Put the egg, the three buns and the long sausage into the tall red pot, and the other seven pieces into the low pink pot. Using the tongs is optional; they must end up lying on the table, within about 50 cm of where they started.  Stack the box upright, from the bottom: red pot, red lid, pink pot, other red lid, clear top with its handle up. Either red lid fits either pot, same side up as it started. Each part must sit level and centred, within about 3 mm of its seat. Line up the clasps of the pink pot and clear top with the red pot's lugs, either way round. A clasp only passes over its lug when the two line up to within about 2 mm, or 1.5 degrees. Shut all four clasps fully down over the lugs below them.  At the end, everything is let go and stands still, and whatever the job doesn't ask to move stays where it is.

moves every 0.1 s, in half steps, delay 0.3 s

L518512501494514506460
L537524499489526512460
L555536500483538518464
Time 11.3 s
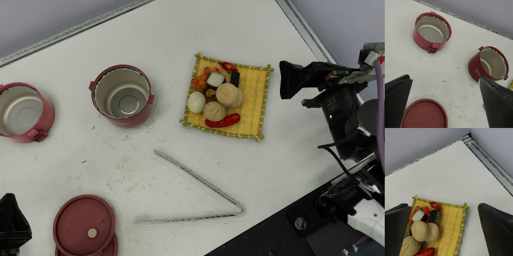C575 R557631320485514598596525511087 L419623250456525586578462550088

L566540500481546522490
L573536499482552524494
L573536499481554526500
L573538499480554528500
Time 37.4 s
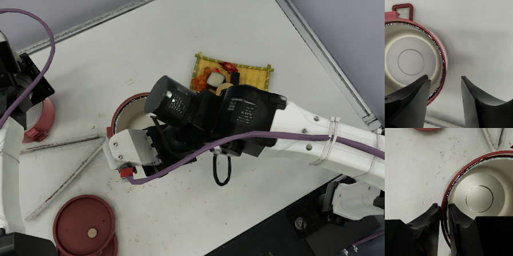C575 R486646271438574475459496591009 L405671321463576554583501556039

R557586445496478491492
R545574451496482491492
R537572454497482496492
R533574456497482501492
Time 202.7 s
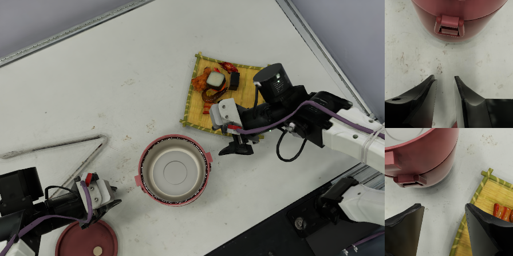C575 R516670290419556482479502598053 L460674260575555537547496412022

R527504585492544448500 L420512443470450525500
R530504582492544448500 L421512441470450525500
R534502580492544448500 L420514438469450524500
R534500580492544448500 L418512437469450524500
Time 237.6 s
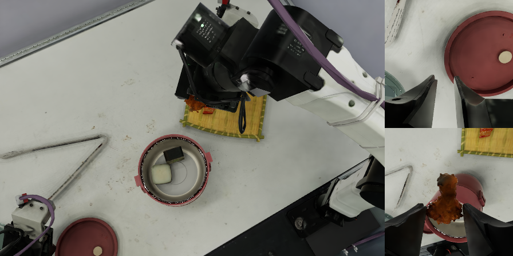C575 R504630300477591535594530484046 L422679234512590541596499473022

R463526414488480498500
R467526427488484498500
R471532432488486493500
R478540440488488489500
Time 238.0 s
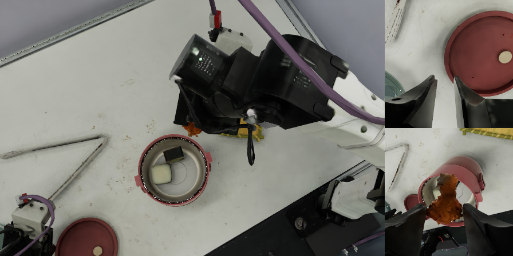C575 R502630288472591530595531492046 L422679234512590541596499473022

R480548437487488486500
R482552438486486483500
R484550450486490483500
R484550462489494483500
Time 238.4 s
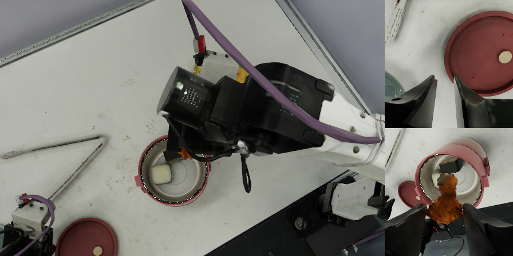C575 R499632279471592525595530499046 L422679234512590541596499473022

R484554466489494483500
R484554466489494483500
R485552469489494483500
R484550471489494483500
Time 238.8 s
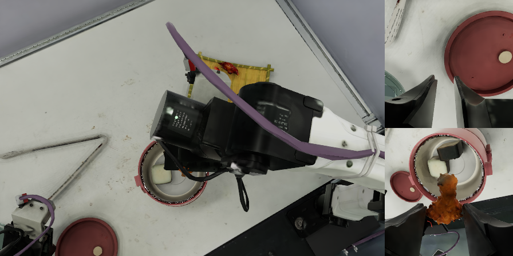C575 R498634272473594521596527503046 L422679234512590541596499473022

R486550472489494483500
R486548472491496484500
R487542474492496486500
R489540478492496486500
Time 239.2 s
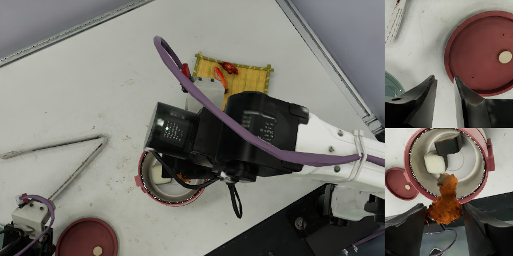C575 R498636270475595519597524504046 L422679234512590541596499473022

R489538483493498487500
R490538485493498487500
R490538485493498487500
R489536487493498487500
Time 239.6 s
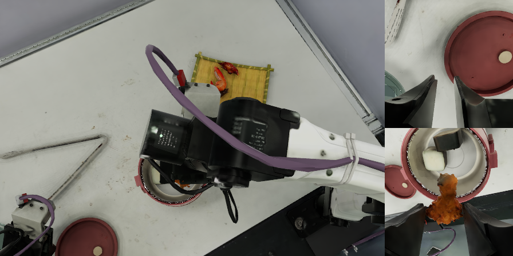C575 R497637268477595518597523505046 L422679234512590541596499473022

R491532488492498489500
R493520492495500493500
R498504495
R501494498
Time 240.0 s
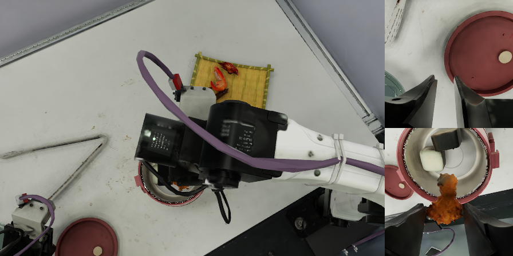C575 R496641267480597517598519505046 L422679234512590541596499473022

R503492499
R502492501
R499492502
R499492502
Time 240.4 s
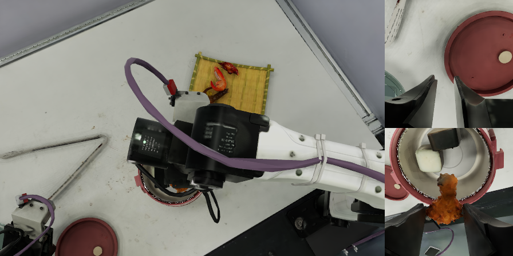C575 R496643266483597515599516505046 L422679234512590541596499473022

R499492502
R499492502
R499492502
R499492502
R499494502
R499496502
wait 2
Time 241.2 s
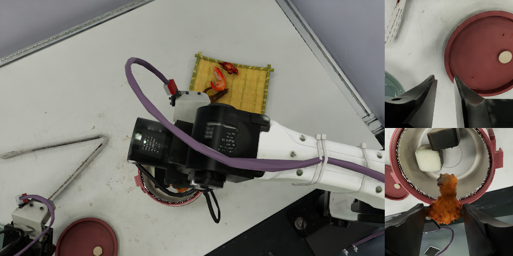C575 R496643266483597515599516505046 L422679234512590541596499473022

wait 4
R501526503499500490500
R501554503496500477500
R501582503495500468500
R501608503493498458500
R503610504495498463500
R505598503496500473500
R511568501498500483500
R508548502500498488500
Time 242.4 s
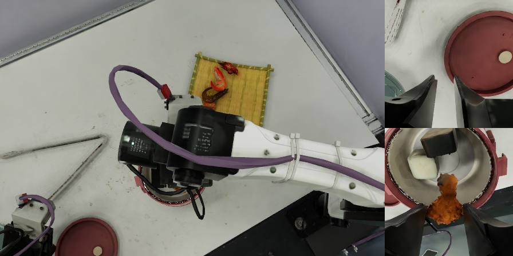C575 R495650266493599513600507505046 L422679234512590541596499473022

R504534505500498491514
R505530503500498491509
R508530502500500488507
R508530502500500488500
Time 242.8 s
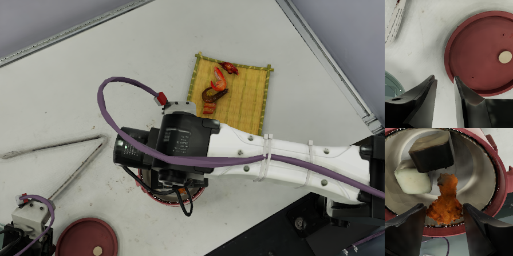C575 R495657266498599512600501505047 L422679234512590541596499473022

R510528503500500488500
R508528502500498491500
R506520501499498493500
R501478503503500511500
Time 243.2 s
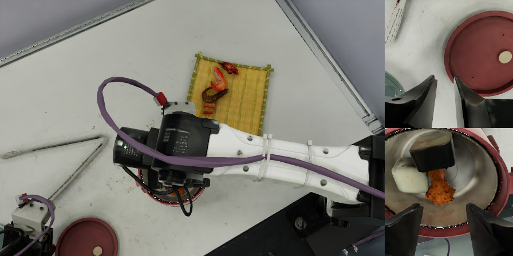C575 R495658266498599512600501505056 L422679234512590541596499473022

R495440504506500526500
R497402510509500541500
R500368516512502554500
R511376542512504545500
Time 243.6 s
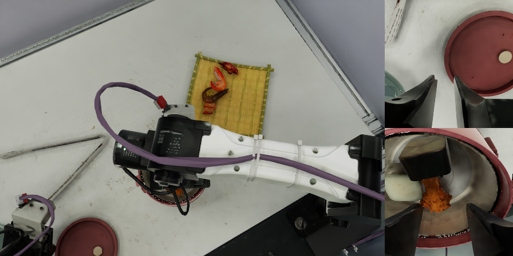C575 R496661266502599511600498505056 L422679234512590541596499473022

R520404568511508531500
R526442587510510515500
R517466566508506507500
R517474564508504502500
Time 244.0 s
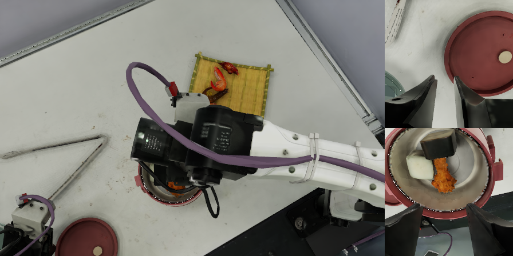C575 R497647269483597515598517504056 L422679234512590541596499473022

R521482566506504497500
R525488580507506492500
R521492566506506494500
R522510560505504491500
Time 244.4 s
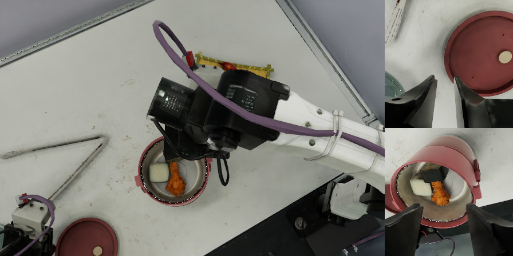C575 R501644280482597519598518499056 L422679234512590541596499473022

R522522555503504490500
R522536564504504489500
R520534556504506489500
R519542558504506489494
